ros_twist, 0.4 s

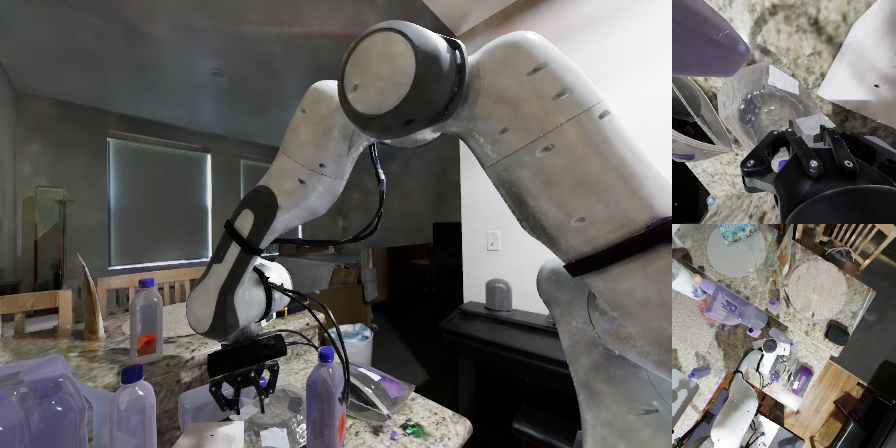R 560 127 20, -4 -11 -99, 37 92 -12, 42. Camera 30 398 406, 71 -71 1, -71 -71 -2

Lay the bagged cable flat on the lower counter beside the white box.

twist: {linear: {x: 0.001, y: 0.001, z: 0.053}, angular: {x: 0.00, y: -0.01, z: 0.00}}
gripper: {position: 0.046}
